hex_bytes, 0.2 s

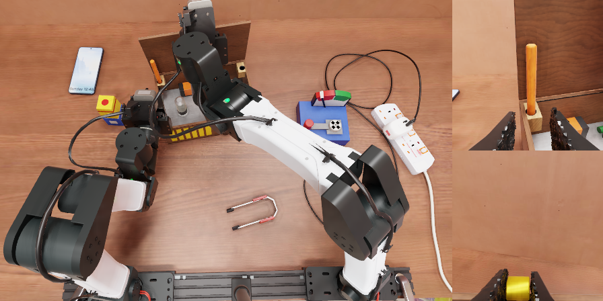R -64 519 448, -18 21 96, 98 0 18, 17. L -169 648 362, 3 9 100, 100 1 -3, 25. Camera 792, 0 95 32, 100 0 0

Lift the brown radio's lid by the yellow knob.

800800800800800800E76800800800800800800BC7
